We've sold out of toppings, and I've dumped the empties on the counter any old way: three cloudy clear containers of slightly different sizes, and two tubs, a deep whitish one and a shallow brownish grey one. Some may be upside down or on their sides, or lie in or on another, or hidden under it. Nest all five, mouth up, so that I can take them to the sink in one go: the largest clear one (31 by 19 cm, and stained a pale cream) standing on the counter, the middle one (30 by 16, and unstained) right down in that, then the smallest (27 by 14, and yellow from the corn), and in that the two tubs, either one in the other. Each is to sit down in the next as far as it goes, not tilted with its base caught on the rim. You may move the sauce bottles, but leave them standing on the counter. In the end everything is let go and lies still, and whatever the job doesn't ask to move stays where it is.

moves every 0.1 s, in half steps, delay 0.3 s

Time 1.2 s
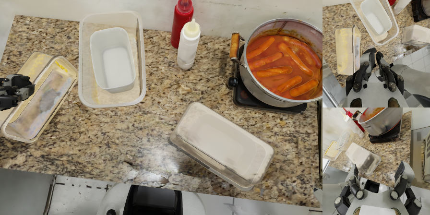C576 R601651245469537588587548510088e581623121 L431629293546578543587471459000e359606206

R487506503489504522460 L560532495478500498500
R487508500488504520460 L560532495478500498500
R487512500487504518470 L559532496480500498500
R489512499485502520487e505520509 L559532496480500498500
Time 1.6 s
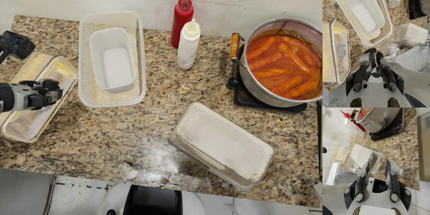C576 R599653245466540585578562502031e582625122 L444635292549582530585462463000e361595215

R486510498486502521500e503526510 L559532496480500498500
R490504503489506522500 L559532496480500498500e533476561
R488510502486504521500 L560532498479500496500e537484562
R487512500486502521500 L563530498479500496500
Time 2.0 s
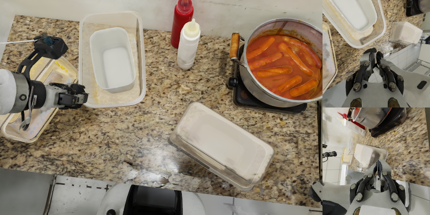C576 R597655244462544581568573493000e584625123 L458641291552584518584455469000e367585227

R489512499486504521500e506510508 L562530497480500498500
R489512499486504521500e503514507 L563528498480500498500
R488508502488504520500 L563530498479500496500
R487510500488504520500 L563530498481500495500
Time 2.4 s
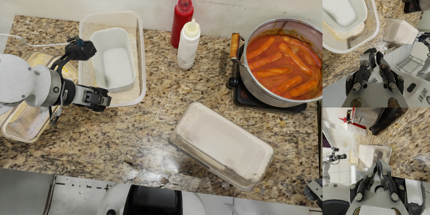C576 R594658244458546578555581482000e586626124 L471646290554584506582448477000e375581239

R487510500486504521500 L563530498482500497500
R489512499486504521500 L563528498482500497500
R489512499486504521500 L563528498481500495500
R488512497486504521500 L563528498481500495500
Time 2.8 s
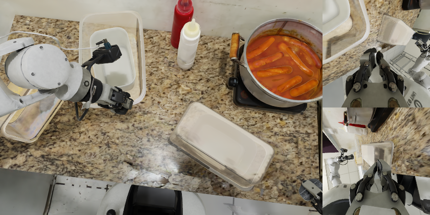C576 R592660245453546576541587473000e587627126 L484652290557582494581443485000e385581250

R488512497486504521500e506508508 L563528498481500495500
R489512499487504518500e506510508 L559526496482500497500
R491506502490502516500 L549522497485500497500
R493504501493502513500 L540518499488500497500
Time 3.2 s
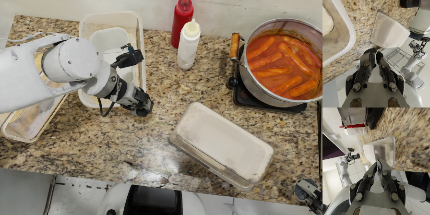C576 R590663244449546573526589463000e589627127 L497657289560578482579438494000e395584259

R496502501496502508500 L521510501493500498500
R497502500497500505500 L518508501494500499500
R498504501495502507500 L521506501493500498500e526496510
R496504501495502507500 L522508498493500498500e528494509
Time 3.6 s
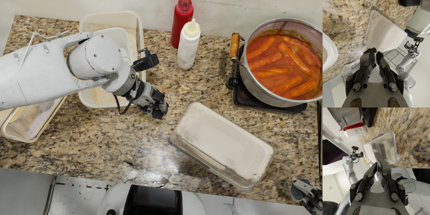C576 R588664244446545571518589457000e590628128 L505661289561575475578437499000e404587264

R497502500497500505500 L511510501
R498502501498500504500 L511506501497500500500
R498502501498500504500 L511506501
R498502501498502504500 L510506500497500500500
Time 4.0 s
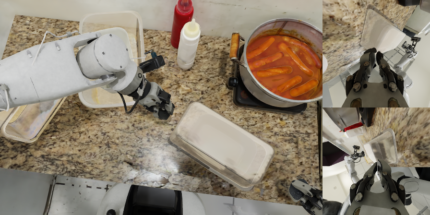C576 R588664244445545570514588455000e590628128 L508662288562574473577436502000e408588266

R498502501498502504500 L510504500496500498500
R497502500498500504500 L510502500e518490503
L508502501e518486503
L501504502
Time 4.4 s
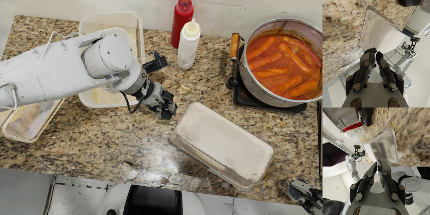C576 R587665244444544570511588453000e591628128 L510663288562573471577436503000e410588267

hold
hold
hold
R491520508 L503520497
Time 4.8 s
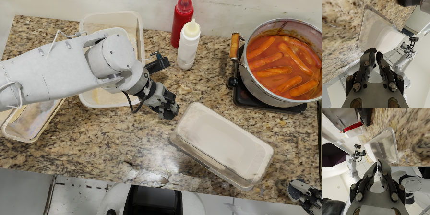C576 R587665244443544570510588453000e591628128 L512664288563572471576435504000e412587267

R480540513 L506540495
R474550516 L507554492
R474550516 L508554494
R474550516 L508552494e528512509
R475550517 L508552494e532508508
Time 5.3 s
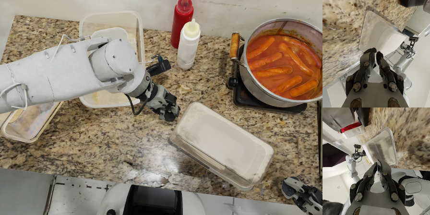C576 R584671247443544570510588453000e592629130 L513670288563572471576435503000e414589268

R477528516 L509534492
R480508513 L515512490
R483498508 L519498485497500500500
R484496505501498502500 L522494480495504497500
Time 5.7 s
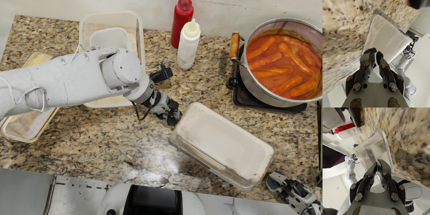C576 R579680250443544570510588453000e593632132 L515679286563572471576435504000e418592269

R481494505501496504500 L526490474495506494500e527486502
R478494505502494506500 L530488471495506494500e530482502
R477466503508488501500 L525462467502514490500
R477438500514482499500 L524434466506520485500
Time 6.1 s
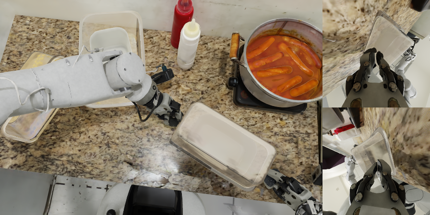C576 R579680251444544570510587452000e594632133 L516679287563572471576436505000e419591269

R476418502517478496500 L521418468506520482500
R474416503519480495500 L520414471509518482500
R473420504523476494500 L515418470512524480500
R470424504528470493500 L512420470516528475500
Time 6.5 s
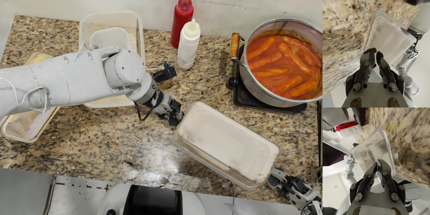C576 R579672252441542569515590459000e595632133 L516672286563571471574433496000e419586268

R468432505531470491500 L510428471517528473500
R467438503532470489500 L506432469520528474500
R463448502531470491500 L501442469520526474500
R461456503531472488500 L498446468522526472500
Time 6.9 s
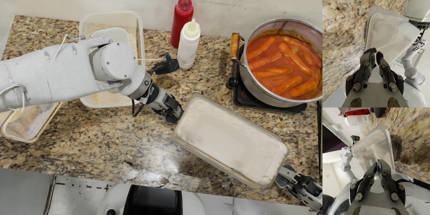C576 R577659253434534566526594478000e597632135 L513659285567568470564427476000e413580265

R458464503531474488500 L495454471523526474500
R453468502532472489500 L490458472523524474500
R450474502532472489500 L487466472523524474500
R449478500532474489500 L483470470524524476500
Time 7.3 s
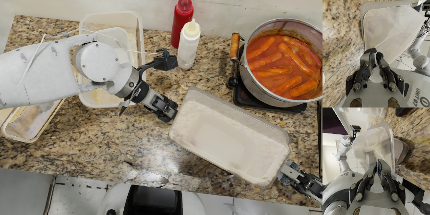C576 R573650254426527562537593503000e600634139 L508652284572563471547425454000e405578262

R446482500532476489500 L481474469524522476500
R443484499532476489500 L479476471526520474500
R440484499532476489500 L475480472526518474500
R440486499532476489500e515502522 L472480471525518477500
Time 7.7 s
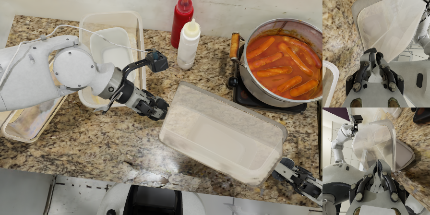C576 R567647255420521556544585530000e602636143 L501649282576559473529431433000e396579258

R438488499535478490500 L470484473525518477500
R436492497535478490500 L469486474527516476500
R433492497534478491500 L466490474527514476500
R433494497534480491500 L466490474528514477500
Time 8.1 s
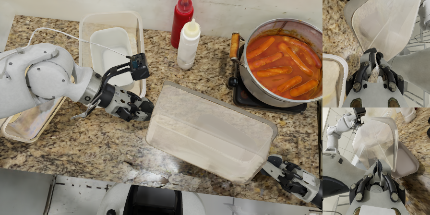C576 R558645256415517549546570555000e604638147 L491648281581554477513445417000e386582251

R433496497535480490500 L465490472529514479500
R433494497537480491500 L463492470528514480500
R432494495537482491500 L462498469528512480500
R432496495536482494500 L462500469529512482500e459540443
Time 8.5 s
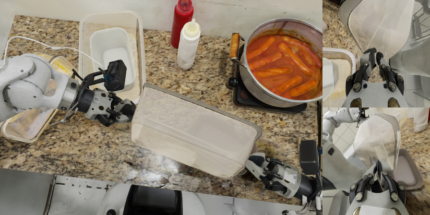C576 R547647256410516542544550575000e604643151 L480650280585549483501466406000e375588242

R432496495536482494500 L461502467529510482500
R432496495536484494500e459560525 L461502470530510483500
R431490494538484493500e454560526 L459500469529508485500
R431486497538484493500 L459496471530508486500
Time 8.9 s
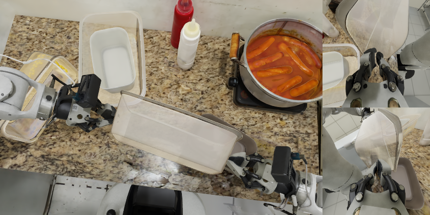C576 R536650256408515535538525589000e600651156 L469652279589544491494492401000e366595229

R432482495536484494500 L459492471531506488500
R433482490536482494500e544472529 L462488472531506488500
R453488484520486497500 L487488474515506490500
R460488486516488497500 L492488478514504492500
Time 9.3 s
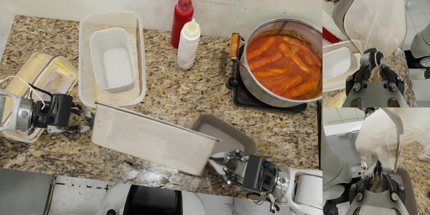C576 R525650257406515532532497595000e597657161 L456654277592540499491518402000e361600217

R457486491522488495500e505504522 L486488476521504494500
R456482489522488498500e506502523 L486490476518504493500
R467484488513490500500 L498490478511506494500
R473486488510492502500 L504492479508506494500e499516480
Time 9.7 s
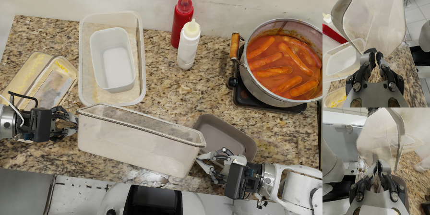C576 R518651257405517527524480595000e601655165 L449653275593537506492534406000e359602207

R471486490511492501500 L502492480509504495500e500518477
R471484490511492501500e523482515 L503488482509504495500
R474484487510492502500e533470515 L505488481508506494500
R477488485508492501500 L508488481506506495500
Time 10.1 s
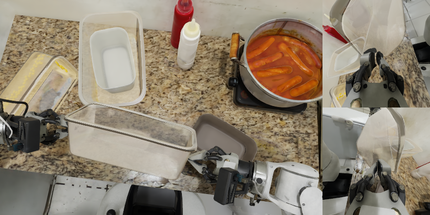C576 R514651257405519525520472594000e602655169 L445654275593536509493542410000e359604201

R479488486507494502500 L509490482506506495500
R477486488508494504500e520480512 L509490482506506495500
R477486488508492504500e529470517 L508490481505504493500
R480490485504492502500 L511490481503506495500
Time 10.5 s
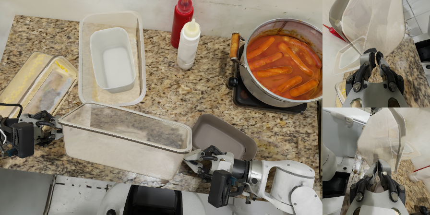C576 R512650257405519525517466592000e605652171 L443653274593535512493548413000e359605197

R486490488 L516490482499506496500
R488488489e507492502 L520490484499506496500
R488490489e506492501 L520490484499506496500
R488488489501496504500 L520492484499506496500
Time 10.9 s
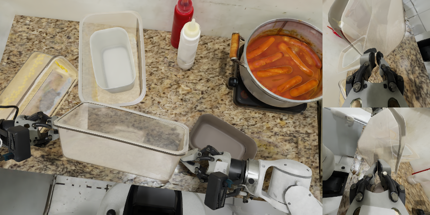C576 R510650256405519523515462591000e608649173 L441653274593534514494551414000e359606195

R488488489501496504500 L519492482499508496500
R488488489499496506500 L519492482497508497500
R488488489499496506500 L519492482497506497500
R490488488499496506500 L520490484499506496500
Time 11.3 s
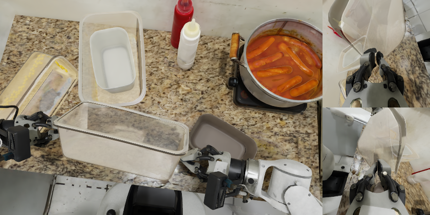C576 R510650257405519524515462591000e609648174 L441653274593534514494551414000e359606195

R490488488501496504500 L520490484499506496500
R488488489501498504500 L520490484499508496500
R472492491514492499500 L497492480515504496500
R457494491529486492500 L474496477529502497500
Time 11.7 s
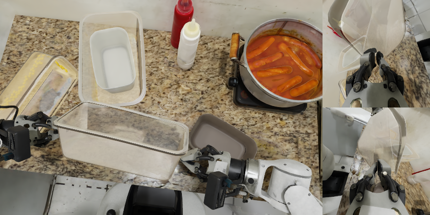C576 R510650257405519523515462591000e609649174 L441653274593534514494551414000e359606194

R448492490535484492500e496512539 L467500478534498498500
R448494490535484492500e504500543 L468502479536498500500
R452506488532482489500 L472508478533498499500
R455506492532484489500 L473514483534496501500
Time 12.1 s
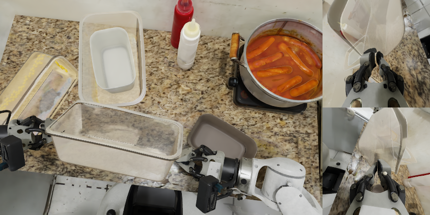C576 R505651257405522522507446584000e607652178 L435654272593532521495566425000e360608187

R457510494531484491500e500500541 L475520482534496504500e520526448
R458514495532482489500e505492545 L478524482532494505500e521528452
R464526493532482489500 L484526487532494505500
R465528495531482491500 L487534487533494506500
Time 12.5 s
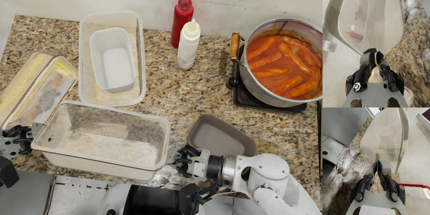C576 R497656257406528519492428569000e606653185 L426658270590528533494583445000e363611176

R468534498530482489500 L490542488532494508500
R470536501532482489500 L493548488530494509500
R474542500531482488500e495500532 L497552490532494511500
R476546499530480489500 L498554491531494513500
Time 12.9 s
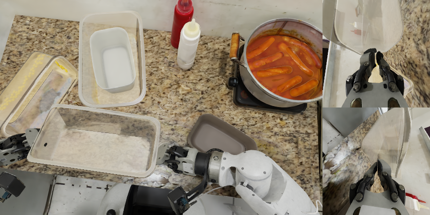C576 R493665258408536516476416548000e606652192 L421665269585524546491594468000e367616168

R478542502530480489500 L504548492530492515500
R481536502528480487500 L506540495530492515500
R488522497506488495500 L509528495506496508500
R489512493483494504500 L507520497483500501500
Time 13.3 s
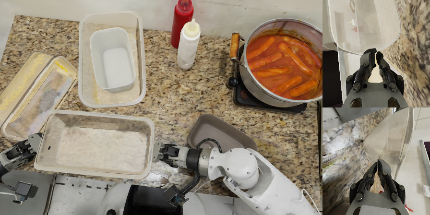C576 R491677261411543516461411523000e605652198 L417677269579522558480598490000e370620165

R502510493484498503500 L497506497487502500500
R516514495493500498500 L490496498
R531490493 L479478486501502502538
R541464493 L465462479501498502538
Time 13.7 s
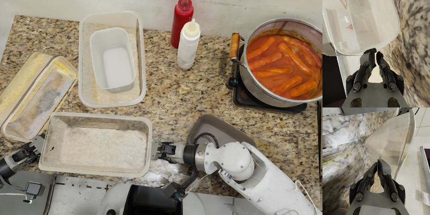C576 R490679262411544511459412522000e605651201 L416681269576526560477596487000e372622163

R533440497501500502538 L459460471500498503528
R527434499504500502538 L455466469498500504509
R511436507504502502528 L456470464493498508500
R493434513505502503508 L457474460490498510500
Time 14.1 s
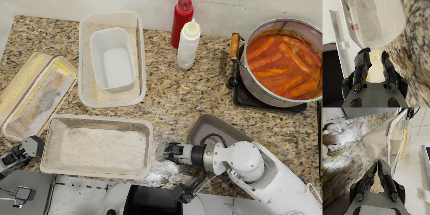C576 R496673261411545510458412524010e608648199 L411675265576526559476596488036e373618159

R469442519505500503500 L474470452490498510500e541486449
R455452524505500503500 L487468449490498510500e553496442
R443464525 L497478451497498505500
R438474524503500503500 L502492452
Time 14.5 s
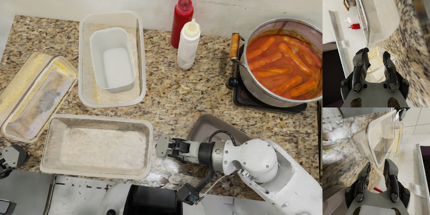C576 R496661263411544512459412522037e608647202 L404670256574535557471594481037e378612152

R435478524504500505500 L503500469e541524472
R435482524 L500500490e530542483
R436488523503502503500e460504553 L498494507
R435490524e464496552 L498498504
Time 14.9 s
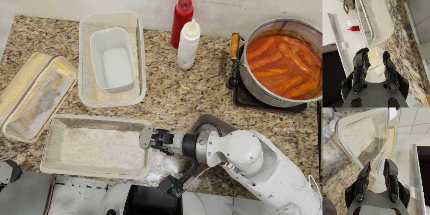C576 R484655268410542514462410520037e599652212 L404667247574538556469592478037e385612144

R435496521504500502500
R432494521 Le513522497
R432496521503500503500 Le515526496
R434498523e455494544 L498496504
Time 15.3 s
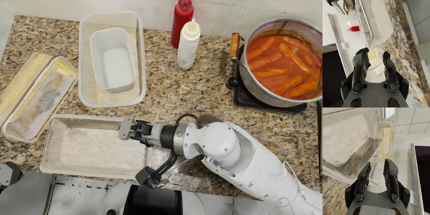C576 R471654274410540516464409519037e590654222 L404667248573537557469593479037e389617143

R434500523503500503500e455488544
R432500524
R435500521501500502500
R435498521503502503500
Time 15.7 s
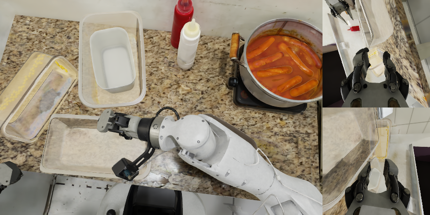C576 R457653279409537517466408518037e580654230 L404667248573537557469593479037e390619142

R432500524
R435500521503500503500e451482532
R436498523e453478530
R435504524503500500500
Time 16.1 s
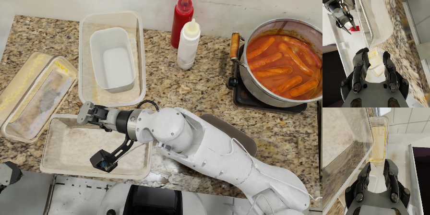C576 R444654283408536518467407517037e569653236 L404667248573537557469593479037e390619142

R434500523
R438504522501502502500
R441502519
R448504516503500500500
